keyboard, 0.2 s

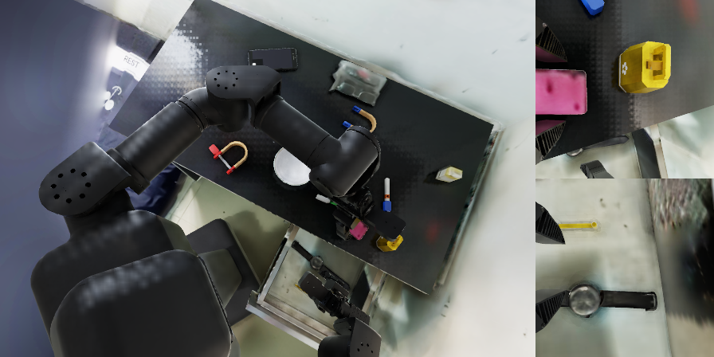R 165 961 -141, -16 97 18, 60 -5 80, 46. L 247 790 36, 32 90 -28, -66 0 -75, 62. Camera 808, 0 98 21, 100 0 0

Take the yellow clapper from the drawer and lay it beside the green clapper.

R> a1 f1 s14 k1 x6
